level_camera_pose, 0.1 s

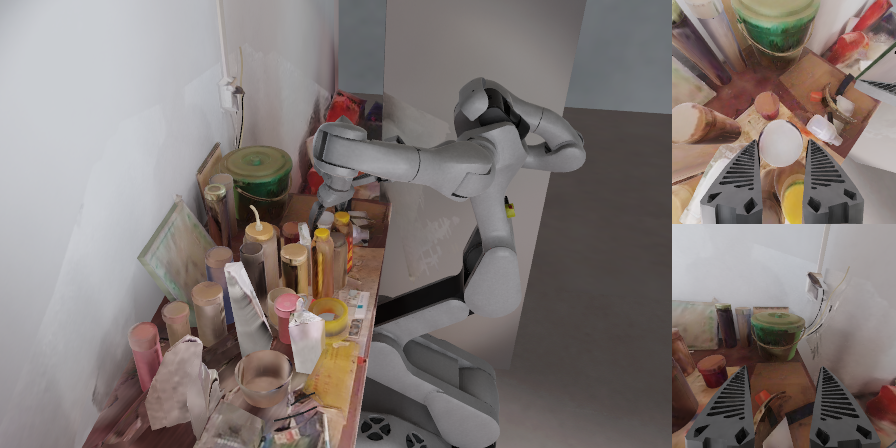R 48 1055 1831, -88 36 31, 31 -7 95, 119. L -32 1071 1591, -21 92 32, 82 -2 57, 85. Camera 1234, 0 56 83, 100 0 0
R512764708412536531531493595119 L492768648479592532582498557085

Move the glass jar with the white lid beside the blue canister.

R512764708412536531530493595119 L491767648479592533582499557079
